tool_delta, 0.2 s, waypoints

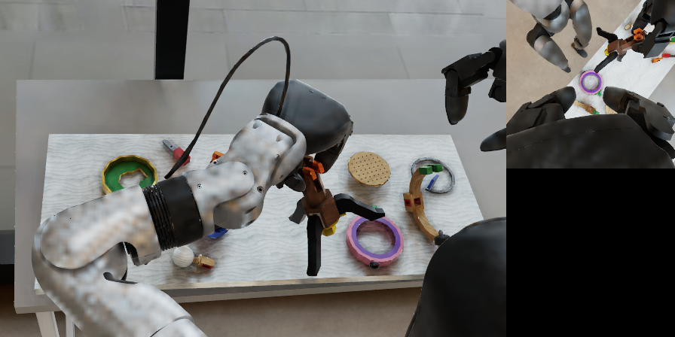R 300 485 463, -39 89 -25, -73 -12 68, 32, tips -21 79 124, -19 117 116, -53 60 56. L 142 574 457, 13 99 9, 71 -15 69, 23, tips 2 67 127, 1 97 130, 42 40 58. Camera 780, 11 78 62, 99 -14 0

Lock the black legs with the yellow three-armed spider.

R500500500500500500506t500501500i500499500 L512506499503525502477t500501500i500501500
